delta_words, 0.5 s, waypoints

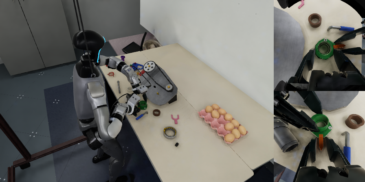R 5 853 775, 54 62 57, 72 1 -69, 22. L 33 840 814, 35 77 -53, -82 -2 -57, 47. Camera 863, 0 67 74, 100 0 0

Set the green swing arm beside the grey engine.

R left 20 up 18 near 22 tipaway 0 open 2 L right 3 up 1 away 4 tipaway 1 ccw 1 tipright 1 close 43
